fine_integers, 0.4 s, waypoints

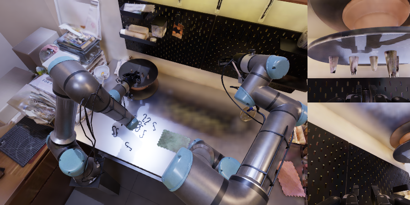R 480 -327 455, 76 30 -58, -36 93 1, 23. L 606 137 195, 90 -31 -29, 33 94 0, 15. Camera -192 -24 1038, 56 3 -83, 6 -100 0
47961,-32675,45488,-3951,21577,2131,2305,60561,13653,19532,3101,18445,-2306,1491

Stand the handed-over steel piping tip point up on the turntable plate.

49024,-35191,45147,-3451,21583,1841,2349,60597,13781,19465,3076,18455,-2300,10
